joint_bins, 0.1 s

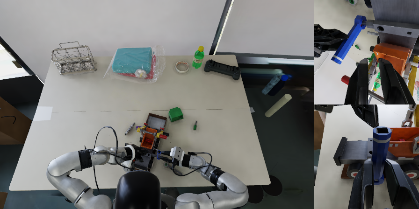R joints -30 -82 65 -19 58 -23 26, 224 -66 97, 29 92 -26, 95 -31 0, 15. L joints -92 72 -91 -35 46 -18 -23, 240 3 122, 30 -65 -70, 54 72 -44, 14. Camera -5 -37 995, 48 -2 -88, -3 -100 1

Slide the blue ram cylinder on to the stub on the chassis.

127 129 128 127 128 130 127 0 128 128 128 128 128 128 128 42
